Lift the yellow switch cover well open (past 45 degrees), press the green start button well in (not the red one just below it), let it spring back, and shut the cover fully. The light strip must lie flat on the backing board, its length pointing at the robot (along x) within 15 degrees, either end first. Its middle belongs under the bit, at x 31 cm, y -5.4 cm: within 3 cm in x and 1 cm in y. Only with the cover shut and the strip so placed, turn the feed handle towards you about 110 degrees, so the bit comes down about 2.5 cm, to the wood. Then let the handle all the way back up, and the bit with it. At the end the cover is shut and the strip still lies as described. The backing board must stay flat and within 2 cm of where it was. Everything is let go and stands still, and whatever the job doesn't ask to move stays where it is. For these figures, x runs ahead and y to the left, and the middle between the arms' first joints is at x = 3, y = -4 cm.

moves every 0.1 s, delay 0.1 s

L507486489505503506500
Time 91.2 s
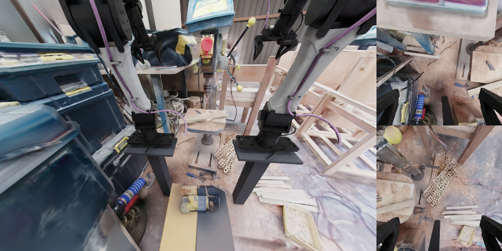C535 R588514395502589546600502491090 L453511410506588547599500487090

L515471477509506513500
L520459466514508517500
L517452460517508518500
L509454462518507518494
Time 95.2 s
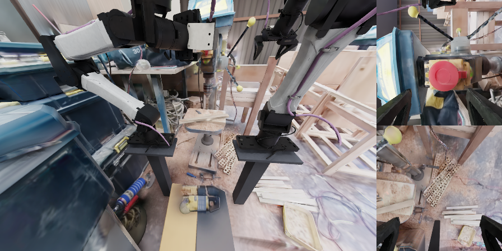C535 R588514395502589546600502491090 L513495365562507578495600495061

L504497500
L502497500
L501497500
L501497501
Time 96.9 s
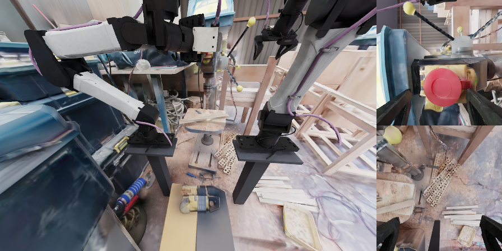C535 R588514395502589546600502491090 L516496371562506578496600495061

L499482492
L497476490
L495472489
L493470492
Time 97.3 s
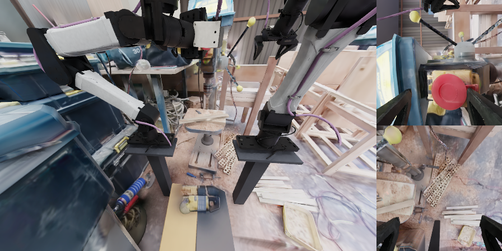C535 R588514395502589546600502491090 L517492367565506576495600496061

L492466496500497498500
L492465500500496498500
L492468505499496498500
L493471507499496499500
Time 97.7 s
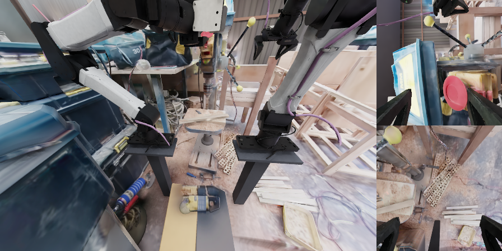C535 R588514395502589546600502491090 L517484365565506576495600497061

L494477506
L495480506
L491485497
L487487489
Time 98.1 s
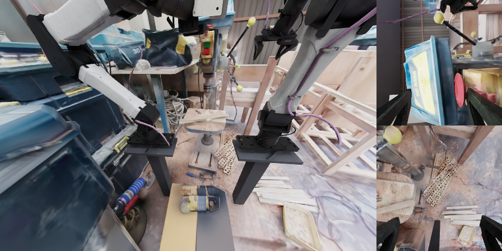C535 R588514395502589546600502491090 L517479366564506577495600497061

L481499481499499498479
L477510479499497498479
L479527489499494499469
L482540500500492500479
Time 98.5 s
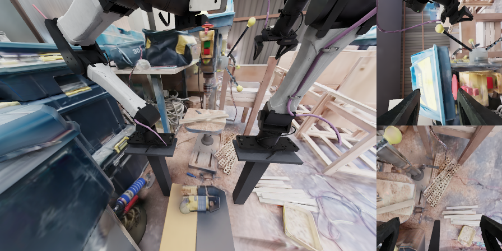C535 R588514395502589546600502491090 L515479357569506573495600497037

L486541508500491500488
L493537510500494498479
L498530511498496496479
L500523510498497496493
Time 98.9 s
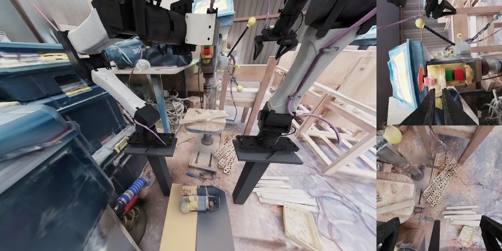C535 R588514395502589546600502491090 L512494358564507576492600498004

L505509513498499496500
L508499514498501496500
L508496516499501496500
L507495508499503497500
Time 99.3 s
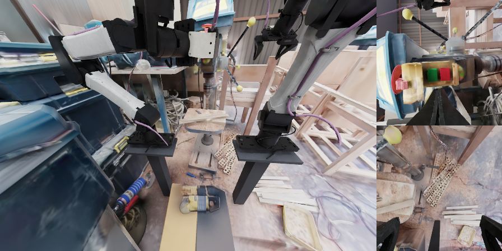C535 R588514395502589546600502491090 L513499365560506579495600496000

L508496505500504498500
L507495504500504499500
L506496507
L506497506
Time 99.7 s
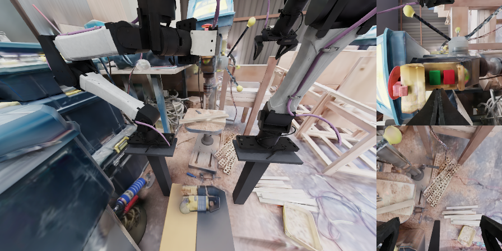C535 R588514395502589546600502491090 L514498367561505579496600496000

L507497506
L507497505
L506496504
L505496502
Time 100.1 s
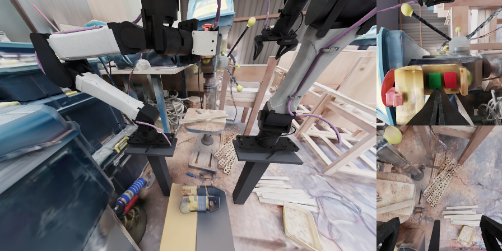C535 R588514395502589546600502491090 L515498369562506579495600496000

L503495500
L502495500
L500495500
L500495500
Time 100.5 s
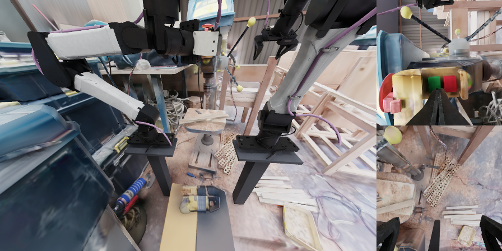C535 R588514395502589546600502491090 L516498369563506577495600496000

L500495500
L499495501
L499495501
L499495500
L500495500
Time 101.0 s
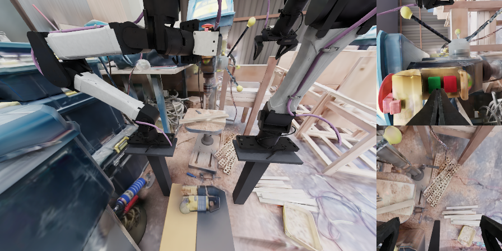C535 R588514395502589546600502491090 L516498370563506578495600496000

L500496500
L500498500
hold
hold
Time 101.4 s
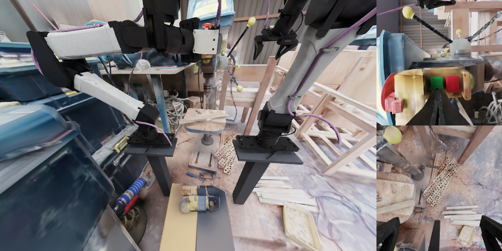C535 R588514395502589546600502491090 L516497370563506577496600496000

hold
L501499504
L503499508
L503499508
L505499507
L505498505
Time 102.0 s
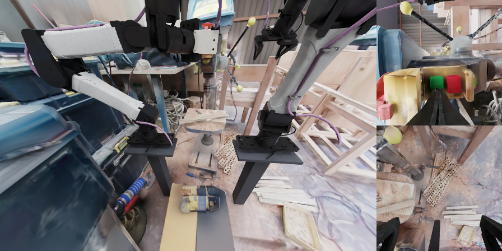C535 R588514395502589546600502491090 L516497372562506578495600496000

L504498506
L504498506
L504498507
L503498506
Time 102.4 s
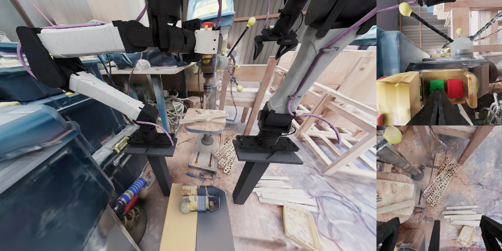C535 R588514395502589546600502491090 L518497374563506577495600496000

L502498504
L501499503
L500499504
L500499504
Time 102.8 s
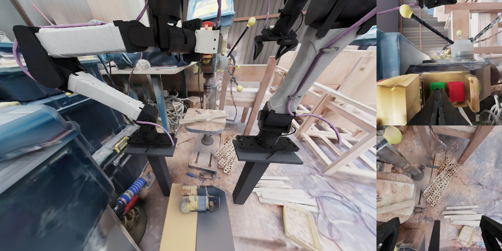C535 R588514395502589546600502491090 L518497374565506576495600496000

L499500504
L499500504
L498500504500497499500
L498500504500497499500
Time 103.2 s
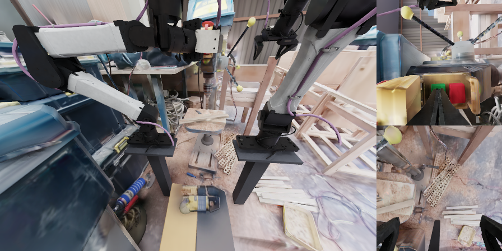C535 R588514395502589546600502491090 L519497374565506575496600496000

L498500504500497499500
L498500504500497500500
L498500504500497500500
L498500504500497499500
L498500504500497499500
L495500495500497499500
L491500487500497499500
L485501475500497499500
L478503468500497500500
L475500468499496501500
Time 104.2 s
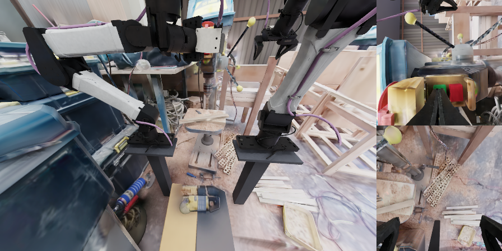C535 R588514395502589546600502491090 L518496366567504574497600497000

L473497473499493503500
L477479486500491503500
L483469495501492504500
L489466508502492505500
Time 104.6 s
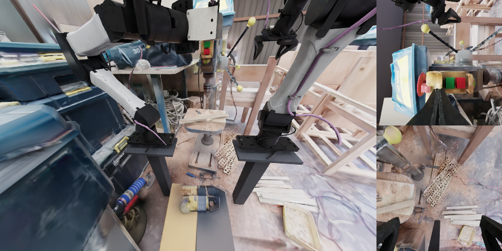C535 R588514395502589546600502491090 L514489357568504574500600494000

L495469513503495505500
L503485521503498506500
L511498525504501508500
L515509521503505507500
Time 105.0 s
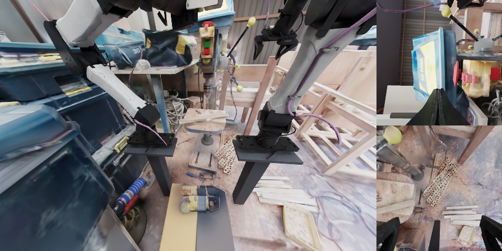C535 R588514395502589546600502491090 L511477364559503581502600494000

L519512513502508506500
L517520499501510505500
L514528491501509505500
L510535485501508505500
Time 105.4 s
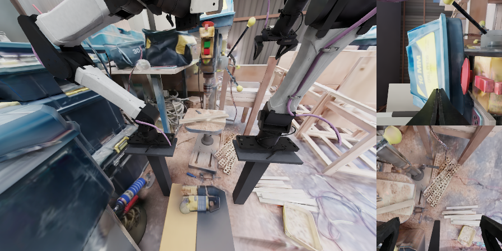C535 R588514395502589546600502491090 L513477371558503582501600495000

L505536484500506504500
L501535486500504503500
L499533490500502503500
L499528494
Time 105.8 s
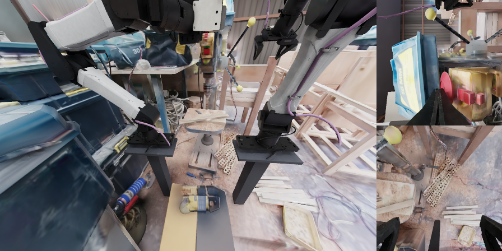C535 R588514395502589546600502491090 L516486367563504578498600496000

L499525497
L500524498
L500525498
L500521498
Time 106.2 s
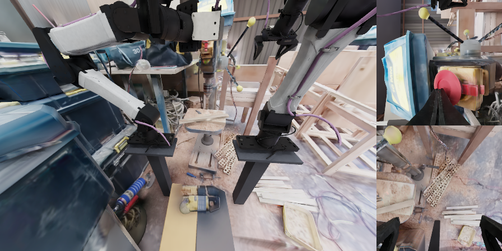C535 R588514395502589546600502491090 L515490367562504578498600496000

L501518499
L501517501
L501518502500502503500
L502518503500502503500
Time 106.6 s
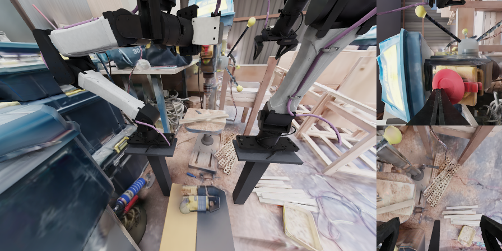C535 R588514395502589546600502491090 L515492368561503579500600496000

L504516502500503504500
L504515500500503504500
L504514497500504505500
L504515497501503505500
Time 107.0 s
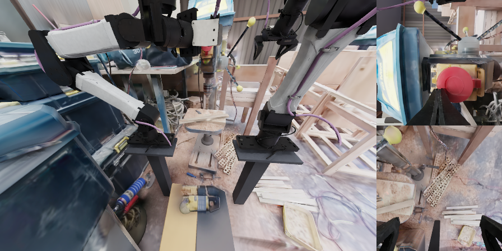C535 R588514395502589546600502491090 L515493369561503579501600496000

L503516497501503505500
L503516497501503505500
L503516496500503506500
L503516496500502507500
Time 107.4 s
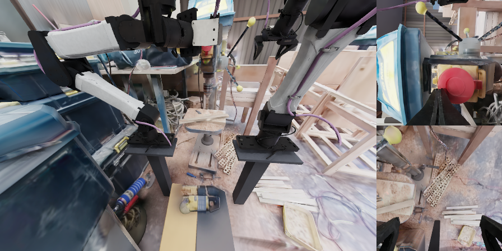C535 R588514395502589546600502491090 L515493369562502579502600496000

L503515497500502507500
L502514498500501506500
L501512499500500505500
L500511500500500505500
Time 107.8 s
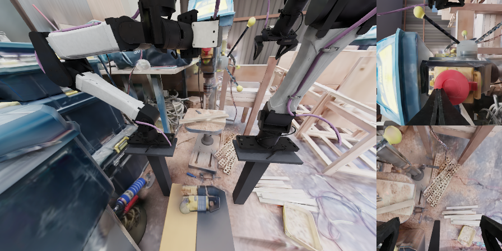C535 R588514395502589546600502491090 L516494368563503577501600496000

L500511501500499505500
L500509501500499504500
L500508501500499504500
L500508501500499504500
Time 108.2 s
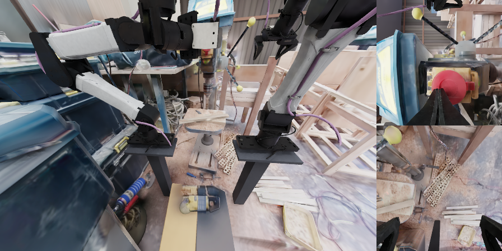C535 R588514395502589546600502491090 L516494368564503577500600496000

L500508501500499503500
L501508501500499503500
L501508501500499503500
L501507501500499503500
L501507501500499503500
L501507501500499503500
L501507501500499503500
L501507501500499503500
L497508495500499503500
L493508489500499503500
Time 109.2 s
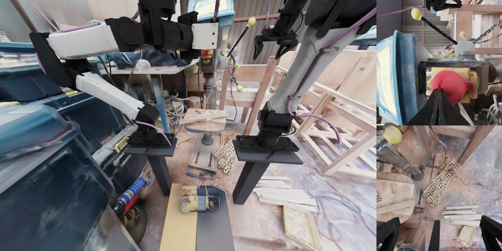C535 R588514395502589546600502491090 L516495368564504577499600496000

L488510482
L481501479499497497500
L483507490494496492514
L488518503489496491508
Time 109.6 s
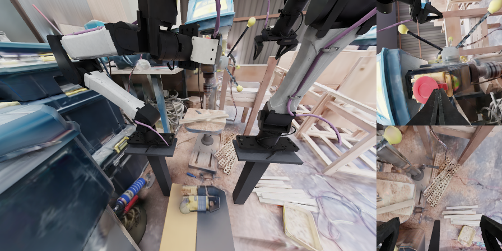C535 R588514395502589546600502491090 L516502360568509573488599498001

L493528512485496492506
L499530510481498491500
L504530506479500490505
L506528504479501490505
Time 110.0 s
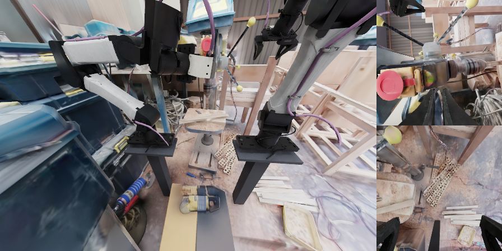C535 R588514395502589546600502491090 L513515363564518575487598487008

L506528505477500490509
L507528506476499490506
L508520504479499490500
L509522504479498491507
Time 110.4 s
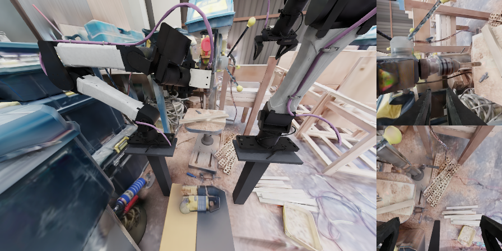C535 R588514395502589546600502491090 L512529366561533572488594468017

L509523505478497491507
L508515505482497491500
L508517506481497491506
L508518507479497490506
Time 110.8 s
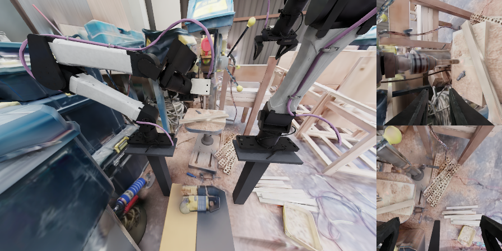C535 R588514395502589546600502491090 L511541369556547568488586450024

L508510506484497490500
L509511506483497490506
L510511507482497490506
L506517512479495491508
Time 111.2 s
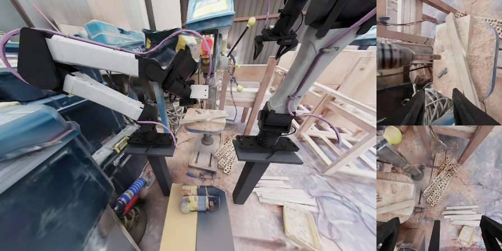C535 R588514395502589546600502491090 L509551372550561561491574434032

L506519512478495491506
L506517510478497489509
L506514510478497488506
L505512510479498488509
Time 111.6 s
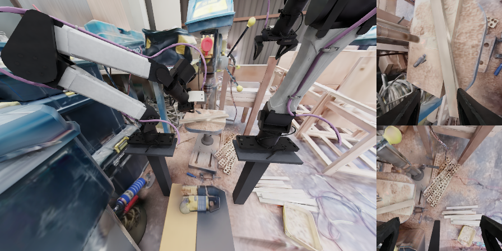C535 R588514395502589546600502491090 L503565377540577549499554416042

L505510509480499488506
L502508509481501488509
L500507510483501488506
L506498508490504488500
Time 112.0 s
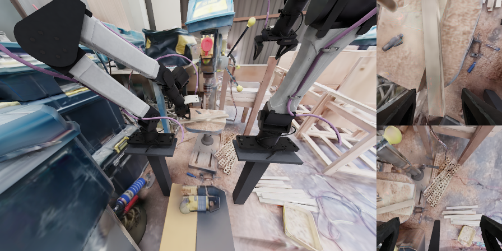C535 R588514395502589546600502491090 L496574378538588530511528404052

L507496507493505488507
L506494509495505489507
L501496511494503490500
L503494511497503491500
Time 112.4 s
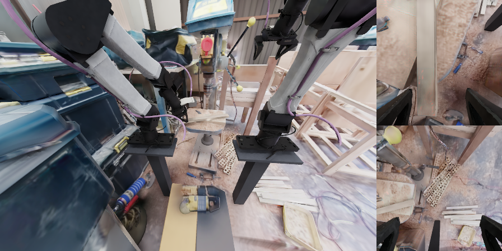C535 R588514395502589546600502491090 L493579378542589516516511402059

L506490512500504491500
L507488514502504491500
L506488516502503492500
L505489517502503493500
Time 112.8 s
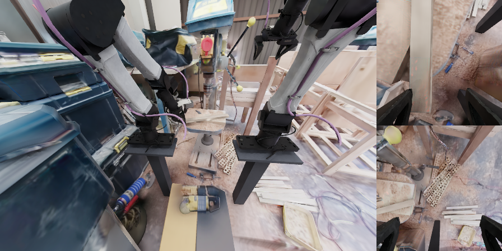C535 R588514395502589546600502491090 L490582377545589509518500402059

L507487517503503493500
L506488517504503493505
L505488517504503493505
L506488517505503494500
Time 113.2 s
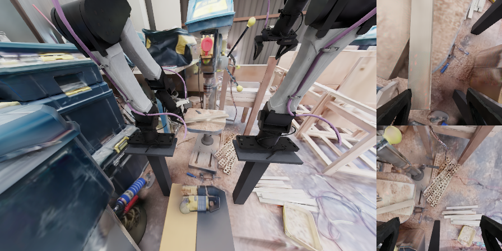C535 R588514395502589546600502491090 L489583377547588505519495402062

L508487517507503495500
L510486518508504495500
L510486518508503495500
L510486518508503495500
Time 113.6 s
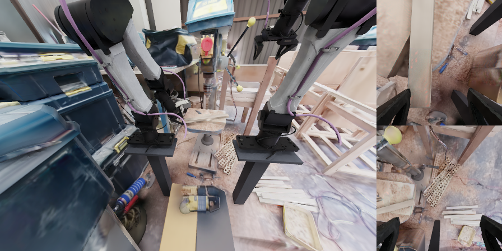C535 R588514395502589546600502491090 L488583377548588503520493402064

L510486518508503495500
L508488516507503496500
L506491511505502497500
L503495506503501499500
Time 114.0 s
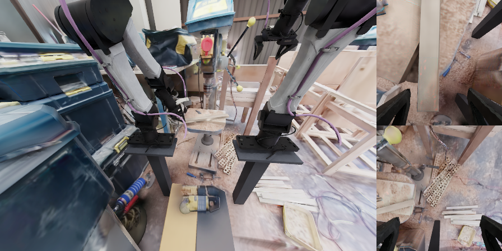C535 R588514395502589546600502491090 L490580381551586507517497402064

L501498503
hold
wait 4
L506508505500501500500
L512514508
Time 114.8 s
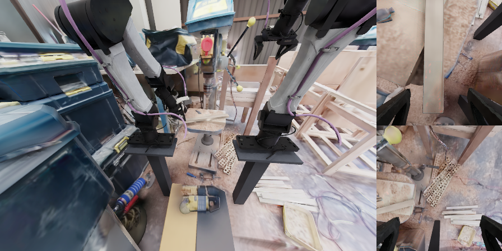C535 R588514395502589546600502491090 L490579381552585507517498401064

L512515509
L510514509
L507513510502497500500
L504511507
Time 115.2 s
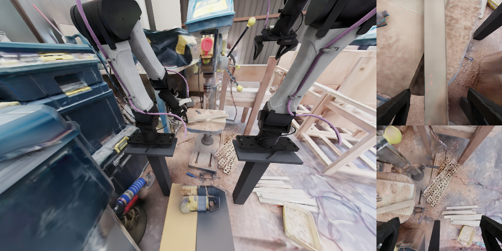C535 R588514395502589546600502491090 L494583383552585506514498401064

L501510504
L498510500499497502500
L496510497498498502491
L496509495497498503491
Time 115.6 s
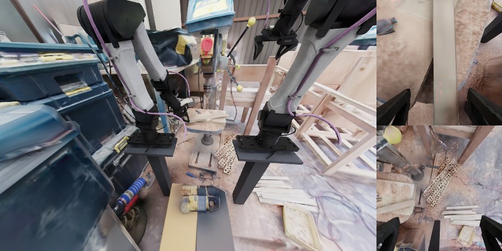C535 R588514395502589546600502491090 L496584386554584509514501401062

L495509494497498503491
L495509494497498503500
L495508494497498503494
L495507494497498502500
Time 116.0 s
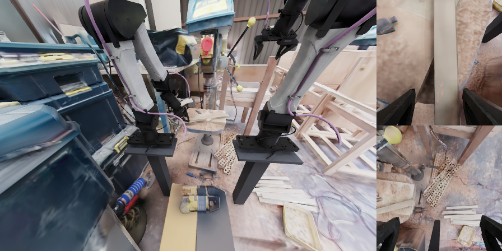C535 R588514395502589546600502491090 L496585386553584509515501401052

L496506495498499502486
L498504496498499501488
L499502499499500500478
L500500500500500500484
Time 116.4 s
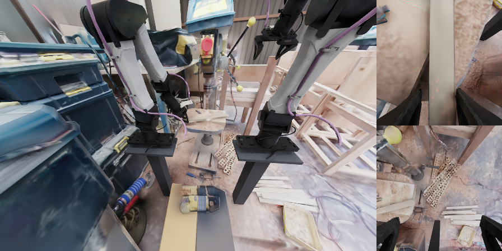C535 R588514395502589546600502491090 L495587385551585507516499401035

L500499500500500500479
L501498500500500500483
L500491500500500500484
L500485500500500500484
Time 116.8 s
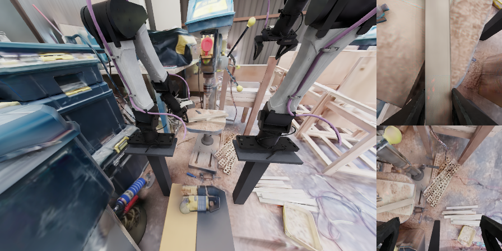C535 R588514395502589546600502491090 L494587384551586507516498401027

L500485501
L502487503
L503490505
L503492505
